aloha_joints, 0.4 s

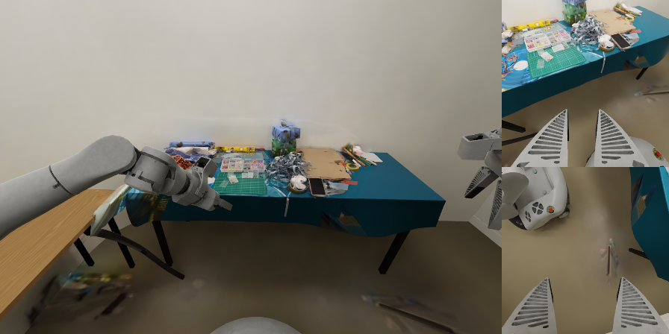R joints 81 -66 -167 -78 23 -17 78, 297 -595 302, -4 -8 -100, 92 -39 0, 119. L joints 32 62 40 -125 -105 57 42, 421 125 207, 57 -30 -77, -47 -88 0, 50. Base. Camera -118 25 675, 86 0 -51, 0 -100 0
[0.557, 1.088, 0.690, -2.174, -1.834, 0.996, 0.742, 0.42, 1.408, -1.157, -2.918, -1.361, 0.402, -0.301, 1.367, 0.99, 0.000, 0.000, 0.000]

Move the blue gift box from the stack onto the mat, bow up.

[0.557, 1.088, 0.690, -2.174, -1.834, 0.996, 0.742, 0.42, 1.408, -1.158, -2.918, -1.361, 0.402, -0.301, 1.367, 0.99, 0.019, -0.006, 0.029]
